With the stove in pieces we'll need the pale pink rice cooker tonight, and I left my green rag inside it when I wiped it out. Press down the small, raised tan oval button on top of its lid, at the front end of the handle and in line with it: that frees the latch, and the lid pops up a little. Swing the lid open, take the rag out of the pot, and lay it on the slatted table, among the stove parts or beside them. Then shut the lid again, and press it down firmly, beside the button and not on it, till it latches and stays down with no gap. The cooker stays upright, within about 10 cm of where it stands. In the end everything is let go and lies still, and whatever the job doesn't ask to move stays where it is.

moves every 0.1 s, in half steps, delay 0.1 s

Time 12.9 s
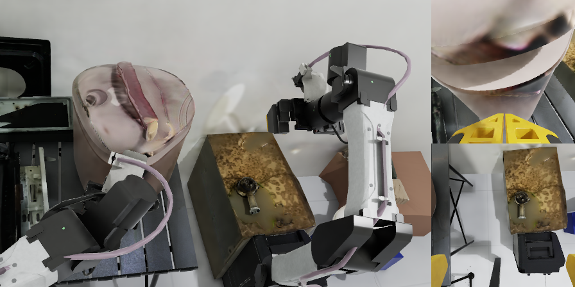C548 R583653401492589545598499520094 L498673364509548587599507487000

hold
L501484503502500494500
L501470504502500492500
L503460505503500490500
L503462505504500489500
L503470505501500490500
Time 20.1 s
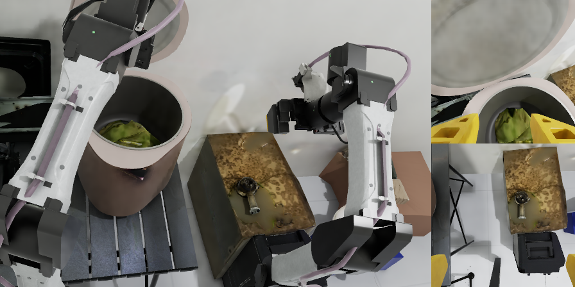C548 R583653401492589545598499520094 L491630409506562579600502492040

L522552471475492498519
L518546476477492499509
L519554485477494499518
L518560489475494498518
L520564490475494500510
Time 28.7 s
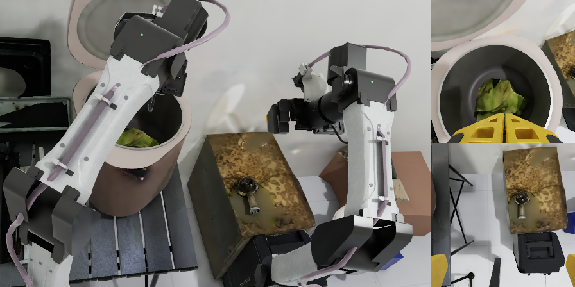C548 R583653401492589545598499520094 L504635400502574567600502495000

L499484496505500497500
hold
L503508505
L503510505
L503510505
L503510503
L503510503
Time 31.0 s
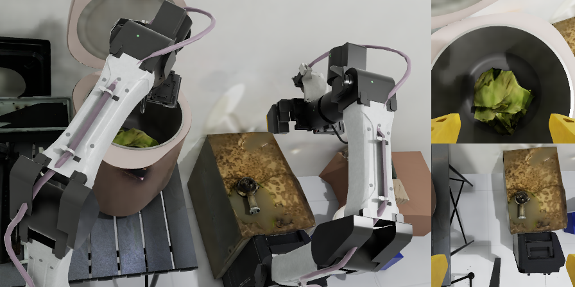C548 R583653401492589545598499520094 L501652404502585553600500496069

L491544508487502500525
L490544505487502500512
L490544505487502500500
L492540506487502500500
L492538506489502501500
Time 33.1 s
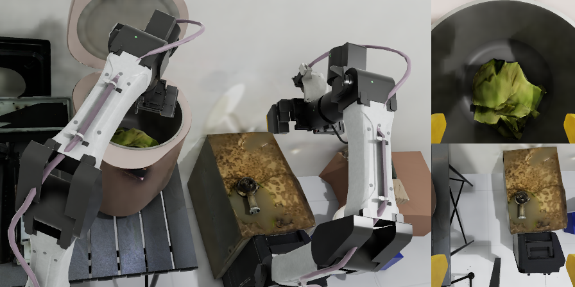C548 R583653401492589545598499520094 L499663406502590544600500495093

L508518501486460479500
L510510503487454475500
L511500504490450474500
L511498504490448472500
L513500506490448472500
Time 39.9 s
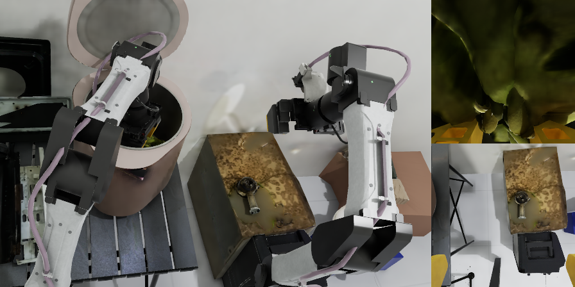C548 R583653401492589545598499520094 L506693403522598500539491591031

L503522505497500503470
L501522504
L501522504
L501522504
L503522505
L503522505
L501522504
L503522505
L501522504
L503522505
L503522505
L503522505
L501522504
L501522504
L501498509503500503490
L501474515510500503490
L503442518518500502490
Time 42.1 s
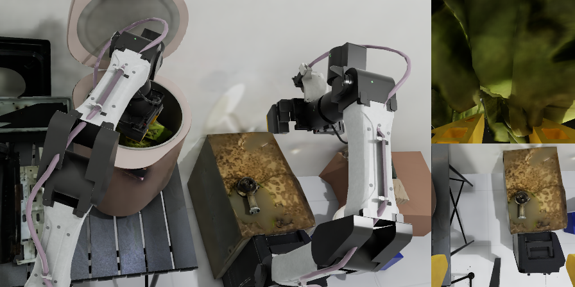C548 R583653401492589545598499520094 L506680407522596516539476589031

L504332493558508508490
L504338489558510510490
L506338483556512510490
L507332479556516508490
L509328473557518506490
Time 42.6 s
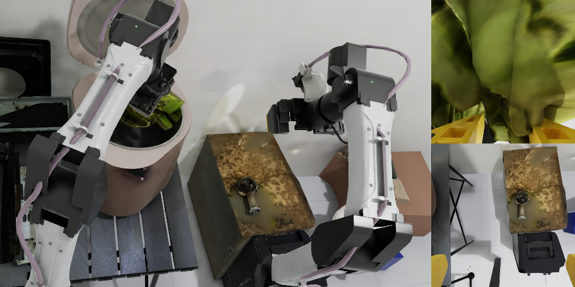C548 R583653401492589545598499520094 L508655408521587544546452574031

L506328468557518506490
L502372469542512507490
L495414471526506504490
L492450474515502505490
L494460479511502504490
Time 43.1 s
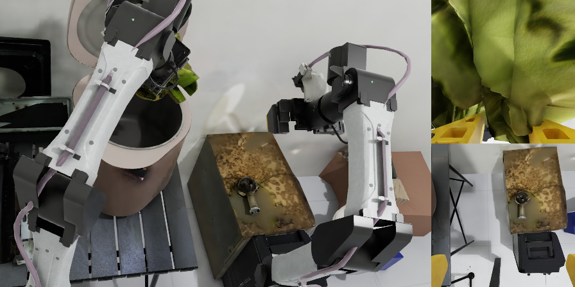C548 R583653401492589545598499520094 L509639406523577559552439560031

L494460479512502502490
L494460479510502501490
L495462482511500499490
L496468486509500499490
L499482491
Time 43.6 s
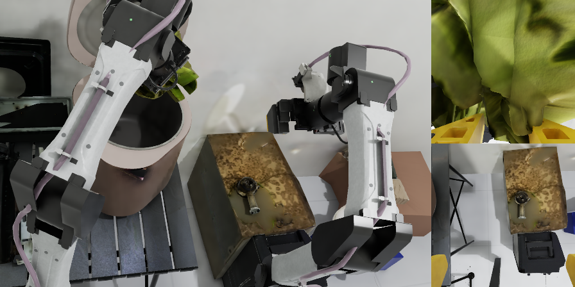C548 R583653401492589545598499520094 L509634404523575562553437557031

L501494498
L501506503
L501506503
L501506503
L501506503
L501506503
L501506503
L501506503
L501506503
L501506503
L501506503
L501506503
L501506503
L501506503
L501504503
L501504503
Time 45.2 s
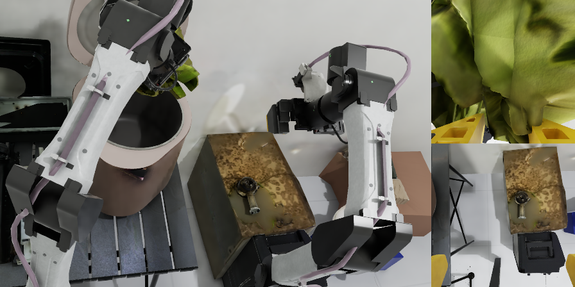C548 R583653401492589545598499520094 L509633404523574563553437556030

hold
hold
hold
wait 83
L515506473502514507490
L529512448504528514490
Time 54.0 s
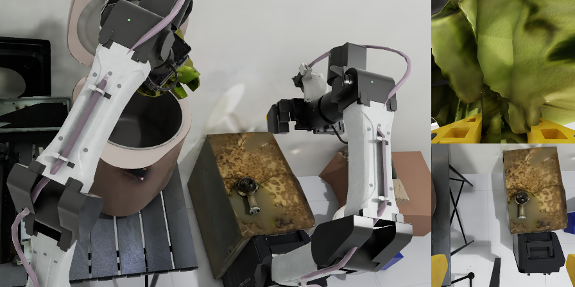C548 R583653401492589545598499520094 L509634404523575562554437556029

L539514426506540521490
L537506417510546522490
L535506417512548523490
L536512421511548525490
L537516424511548525490
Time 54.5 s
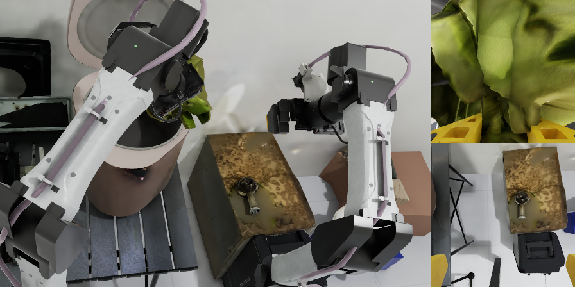C548 R583653401492589545598499520094 L519638386532577556576444533028

L537518426510546526490
L533522429510546526490
L528524431510544528490
L520536437507542532490
L515544442504542533490
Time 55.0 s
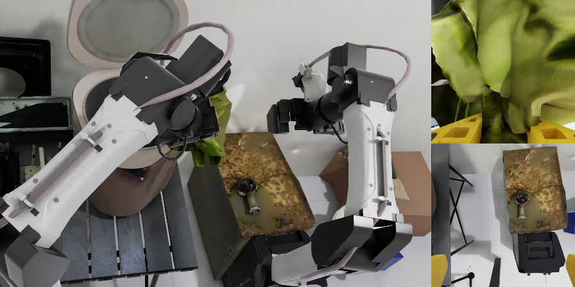C548 R583653401492589545598499520094 L528642372538579548589454506028

L508556450501540536490
L504564455499540535490
L498572460498538537490
L493578464496536539490
L489582469495536541490
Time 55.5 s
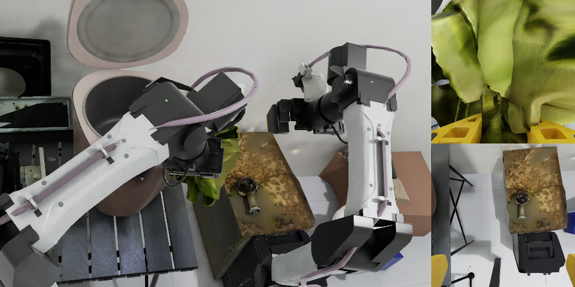C548 R583653401492589545598499520094 L531655362531588535595473483028

L488584473495536541490
L488560484496526530490
L488564484494524532490
L488576484493526535490
L490568486494522532490
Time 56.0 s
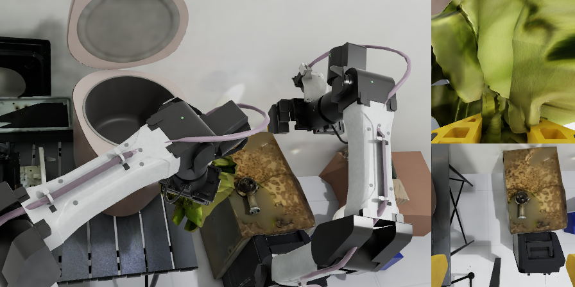C548 R583653401492589545598499520094 L530667357520595526594489466028

L488574492491522533490
L485578495489522534490
L486566498490518530490
L485574501485518533490
L482578505483518534490
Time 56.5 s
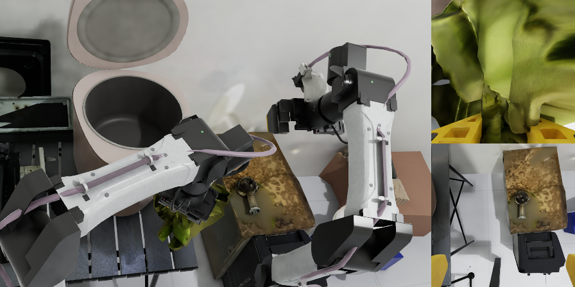C548 R583653401492589545598499520094 L530680356506598516590502456028

L480570502486514531490
L477576501483516534490
L475578505482516536490
L475568505484514531490
L473574506483514532490
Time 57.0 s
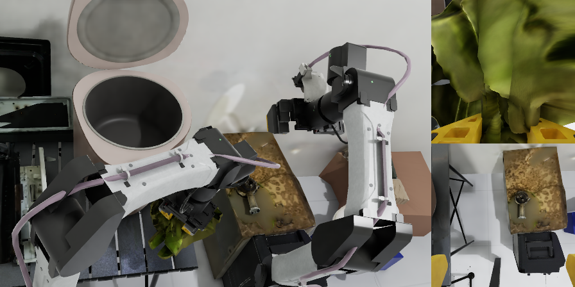C548 R583653401492589545598499520094 L529695356489599504583512446028

L472576510483514532490
L472566508484512529490
L472562508491508522490
L474554510496504511490
L475558511499502510490
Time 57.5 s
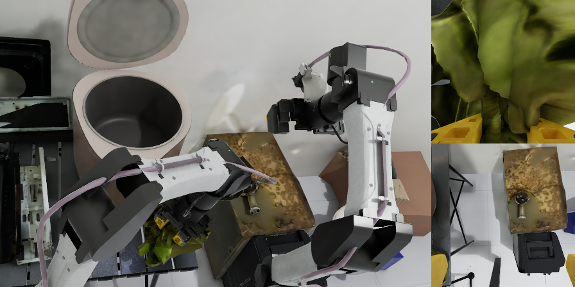C548 R583653401492589545598499520094 L527707357478597498578516440028

L470562507497500510490
L473546504497502510540
L476526503497500510540
L480516502499500510540
L482514503499500508525
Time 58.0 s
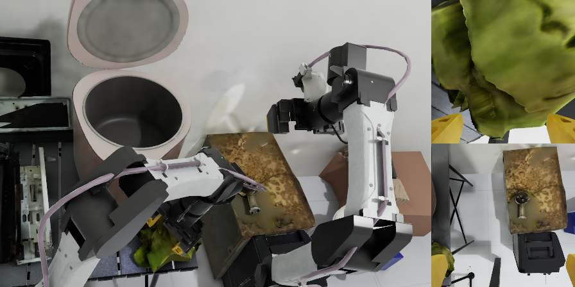C548 R583653401492589545598499520094 L525712358477597497578517439071

L482514503499500508519
L483514501498500508507
L487512502498500508500
L491508501
L494502500
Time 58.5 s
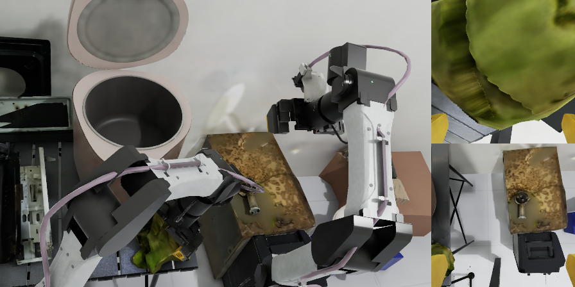C548 R583653401492589545598499520094 L524714358474596496577519439089

L501460496506500494500
L508422494513500487500
L516384495522500478500
L527358500532500466500
L532352506538498460500
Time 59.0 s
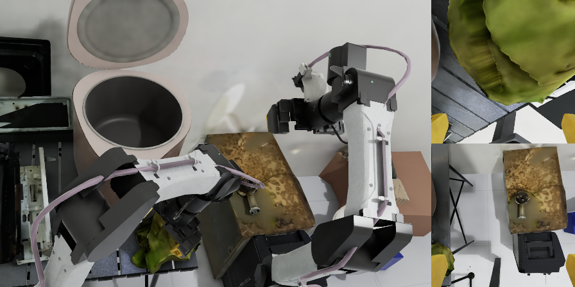C548 R583653401492589545598499520094 L523702357479598502578518440089

L528356503539498458500
L523362501535494457494
L519364500532490454494
L515366499527484450486
L514366496523482449489
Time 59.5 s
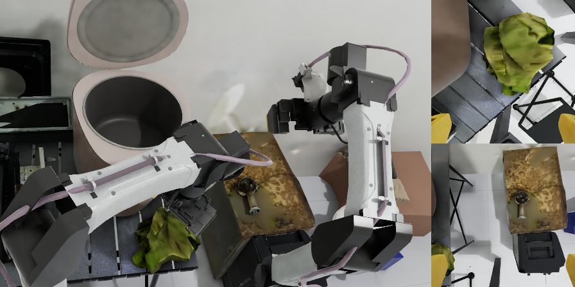C548 R583653401492589545598499520094 L526678358503597524583511445079

L506370500519482447485
L498372508518480445490
L478380522518480445486
L468382534520482444490
L460398540518488449488
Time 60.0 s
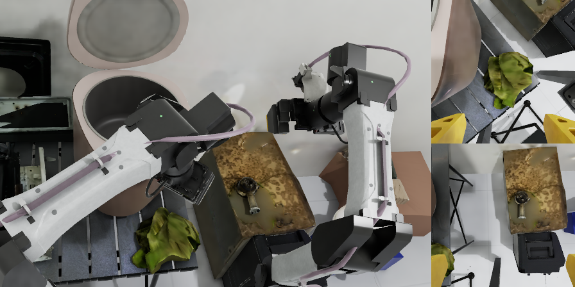C548 R583653401492589545598499520094 L521658364526588540591492460056

L461414536516496457493
L467426531514502463500
L469430532515506465493
L468428534519506466493
L469426532521508467500
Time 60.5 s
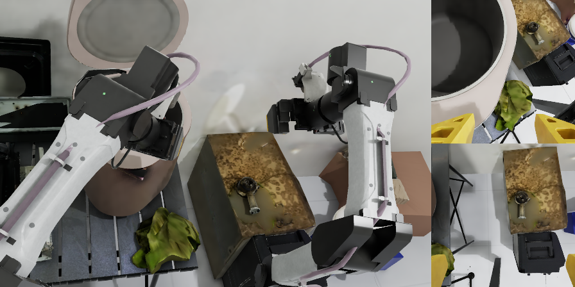C548 R583653401492589545598499520094 L507649377537578551592475471043

L469422530523508468493
L471420533524508466493
L472424533523508468500
L474428536521508469493
L473432539521508469493
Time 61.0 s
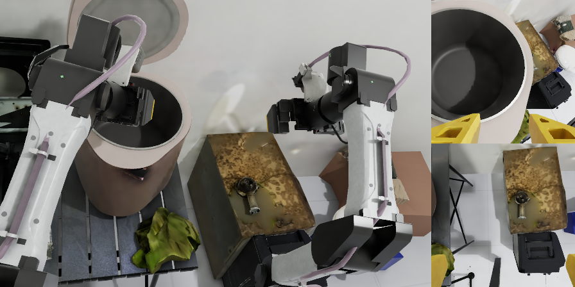C548 R583653401492589545598499520094 L496641386544567560590464474034

L474430540522508469500
L473428539522508469493
L473426539522508469493
L473426538522506471500
L473428538522506471493
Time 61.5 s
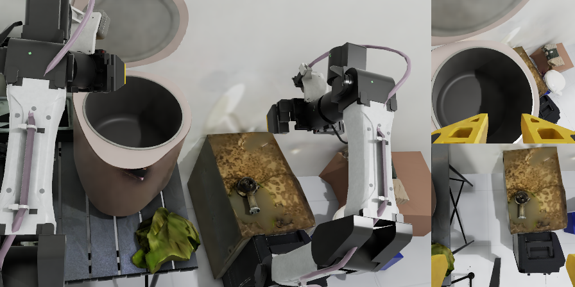C548 R583653401492589545598499520094 L484635398550554568585453475025

L471426539521504469493
L471428537519504468500
L471430537519504468494
L469428536519502468494
L470430534517502468500
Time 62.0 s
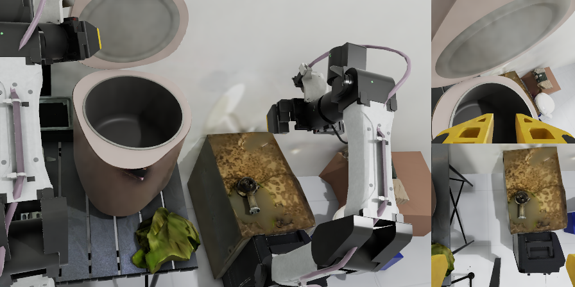C548 R583653401492589545598499520094 L472627410552538577579445473014

L468430534515502467495
L467432536513502466495
L471436533512502468500
L488448517508506475500
L493452508505506477492
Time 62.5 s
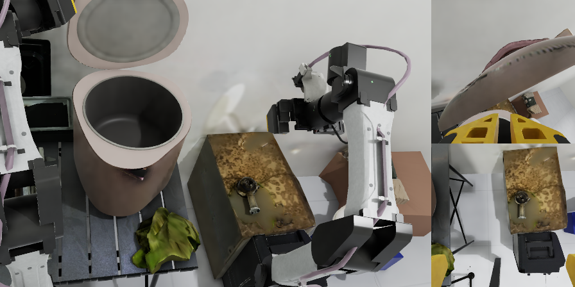C548 R583653401492589545598499520094 L461620421552523582571435473008

L495448509508506482492
L493448508509506484500
L496454507509506486500
L499458504506506487500
L502460501506506489500
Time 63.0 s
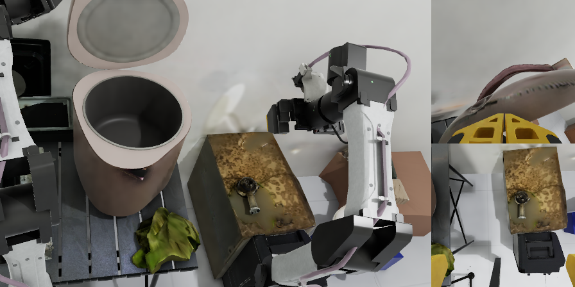C548 R583653401492589545598499520094 L457617425552516584566430473000

L503460499507506490500
L503460499509506492500
L503462497507506492500
L504466499507506492500
L508466494506508494500
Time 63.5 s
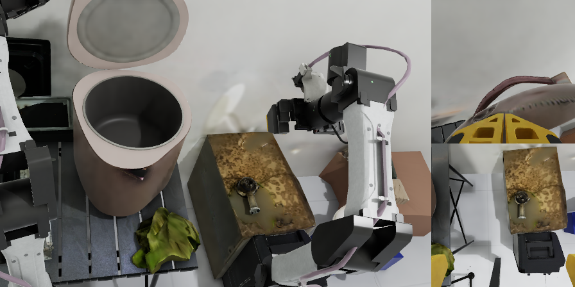C548 R583653401492589545598499520094 L454615428551512585564428472000

L511470491506508496500
L514472490505508497500
L514470488504508499500
L514470488504508499500
L514470490506508500500
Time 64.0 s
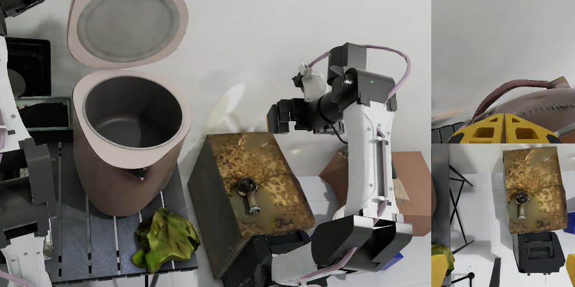C548 R583653401492589545598499520094 L454614428551512585563428472000

L512478489504508499500
L509486492
L506490496
hold
hold
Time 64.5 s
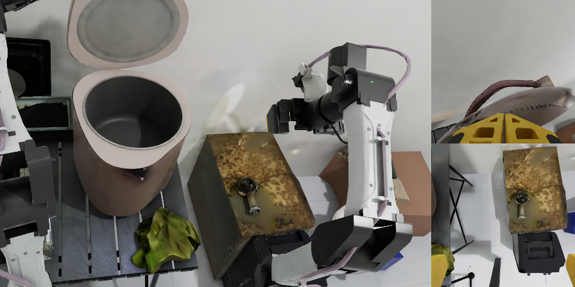C548 R583653401492589545598499520094 L456610426555509583562428467000

L497504501
L497504501
hold
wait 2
L515504526
L531506552
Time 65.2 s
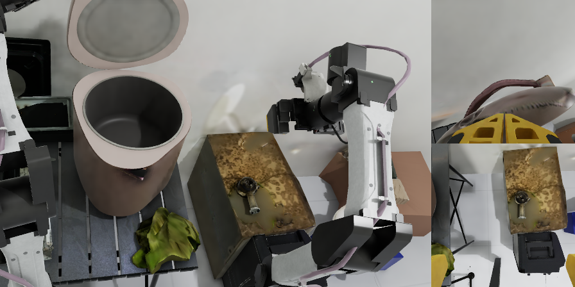C548 R583653401492589545598499520094 L456611427555509583561428468000

L531508552
L545510556
L549502558501496504500
L549496518500498515500
L547498473495502523500
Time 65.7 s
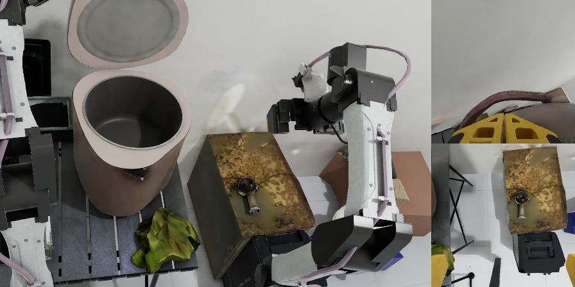C548 R583653401492589545598499520094 L463613436554514583562427472000

L551502441493508534500
L564494424499516542500
L564472424511518544500
L568466419517522545500
L568472413512522546500
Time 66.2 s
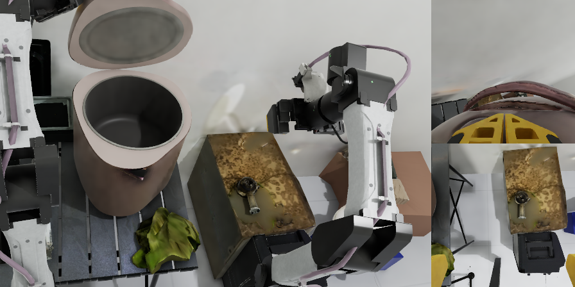C548 R583653401492589545598499520094 L469619425554533577571433479000

L559476420512520542500
L556482424513522544500
L550494422509520545500
L544498430508518540500
L541504431509516543500
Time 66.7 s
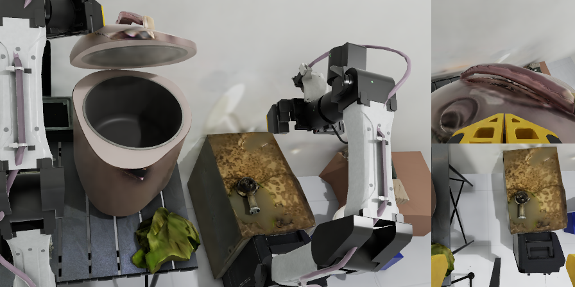C548 R583653401492589545598499520094 L479621410555549568580447473000

L539514426505516544500
L533522431502514540500
L529536436498514539500
L528552440495514541500
L527554443492512537500
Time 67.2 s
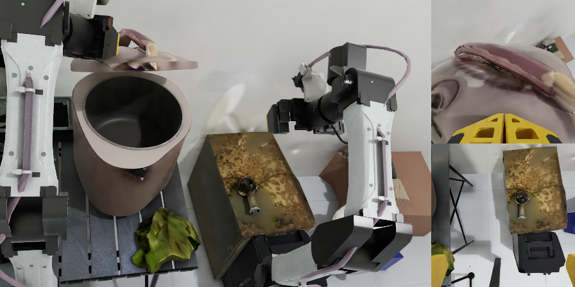C548 R583653401492589545598499520094 L486625398550561562587464466000

L524560445492512539500
L522566444491512541500
L518562449492512537500
L513566452492510537500
L511574453492510539500
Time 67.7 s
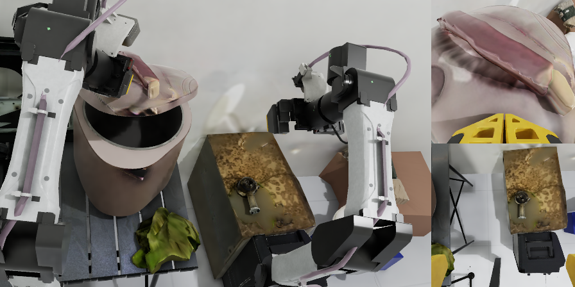C548 R583653401492589545598499520094 L492636388541575553589479460000

L509570459492510537500
L505570464495510536500
L500570468495508534500
L497566470495508530500
L497556478497504522500
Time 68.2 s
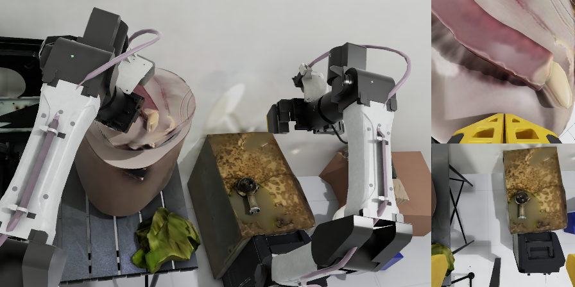C548 R583653401492589545598499520094 L495650381530585544589492455000

L496548486501504517500
L496542486502502513500
L495540488498502512500
L497546489494502511500
L497548491493502510500
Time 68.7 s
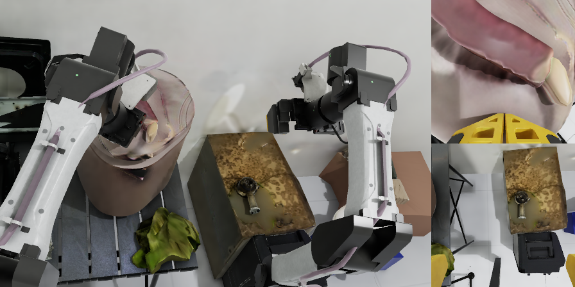C548 R583653401492589545598499520094 L495654379527584548588498453000

L497552491491502510500
L499556491489502509500
L499558491489502509500
L499560491488502511500
L499554491488502511500
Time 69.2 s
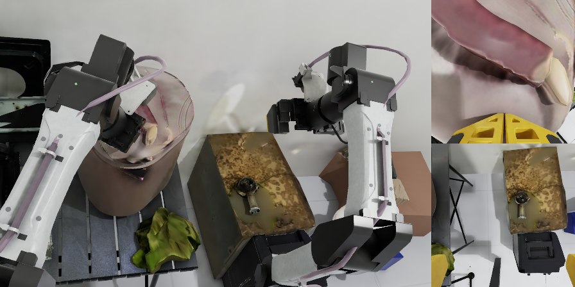C548 R583653401492589545598499520094 L496656379528583549588498453000

L498548493488500511500
L497542495489500509500
L496540494489500507500
L497540495489500507500
L497540495489500507500
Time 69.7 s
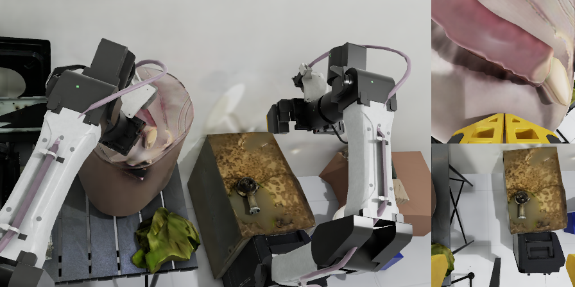C548 R583653401492589545598499520094 L496658379527584547588498453000

L497532497491500508500
L497526497494500506500
L495520496494500504500
L495520496494500504500
L495520496494500504500
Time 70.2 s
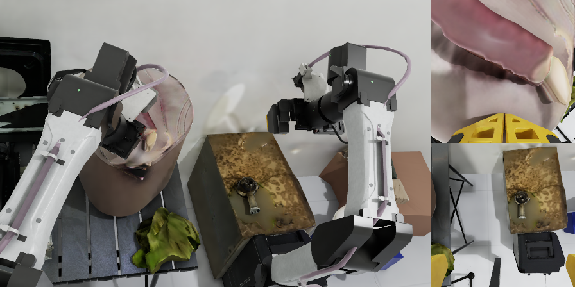C548 R583653401492589545598499520094 L496659378526584548588500452000

L495520496492500504500
L495520496492500504500
L495520496492500504500
L496520494492500504500
L497520495492500504500
L495520496492500504500
L495520496492500504500
L497484491492500504500
L500448485492500504500
L503414490504500501518
L508384496523500495518
L509372490538498485540
L511380485542498480539
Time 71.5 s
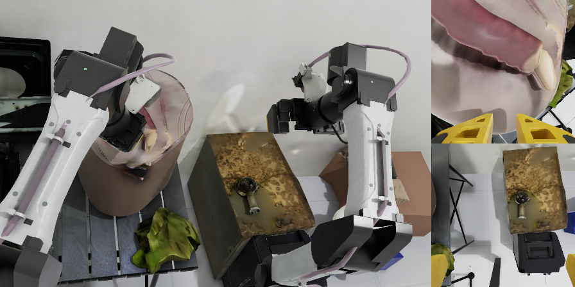C548 R583653401492589545598499520094 L496651376524587543588499452031

L511384478543500478540
L512376475546500475540
L511400478536502480531
L511426480526502483514
L511448485517504487500
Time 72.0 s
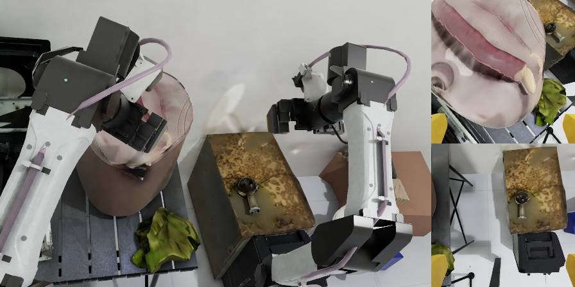C548 R583653401492589545598499520094 L496639375528577558589501454093

L511454487514504490500
L511456487514504490500
L511454487516504490500
L508462488513502492500
L506470489510502495500
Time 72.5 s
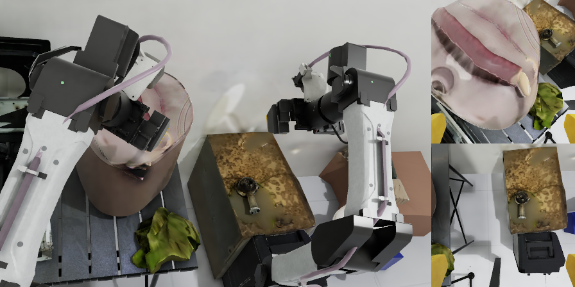C548 R583653401492589545598499520094 L497634373532573561588501453093

L502484494
hold
hold
hold
hold
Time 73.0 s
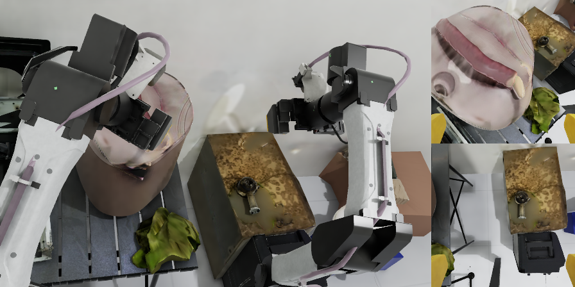C548 R583653401492589545598499520094 L498633373533571562588500453093

hold
hold
hold
hold
hold
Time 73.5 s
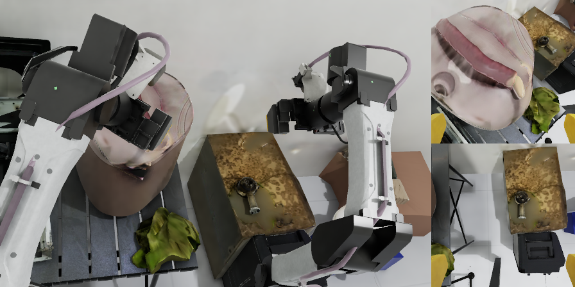C548 R583653401492589545598499520094 L498633373533571562588500453093

hold
hold
hold
hold
hold
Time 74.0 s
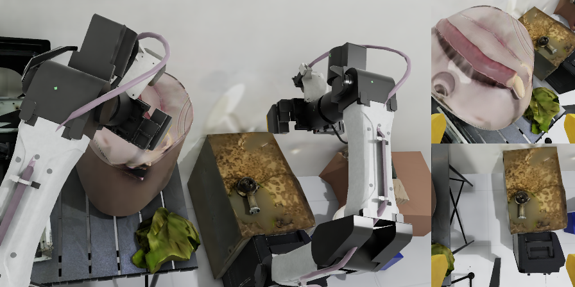C548 R583653401492589545598499520094 L498633373533571562588500453093

done
